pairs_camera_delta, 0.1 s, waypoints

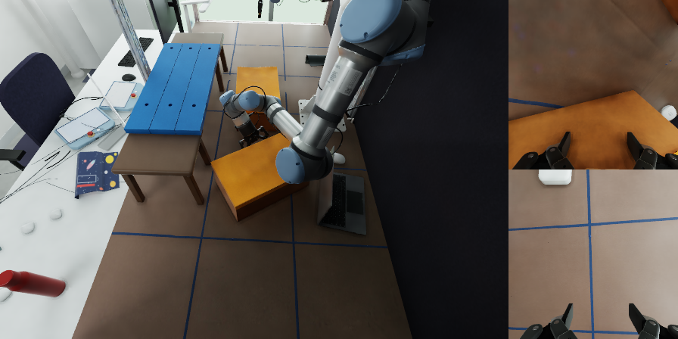R 42 -1159 1767, -4 63 78, 8 -77 63, 87. L 34 -96 1188, 50 73 46, 83 -55 -2, 88. Camera 1013, 1 -56 -83

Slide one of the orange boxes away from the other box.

L: position x=+22 y=+21 z=-11 rotation rx=+1.1 ry=+4.4 rz=+2.1
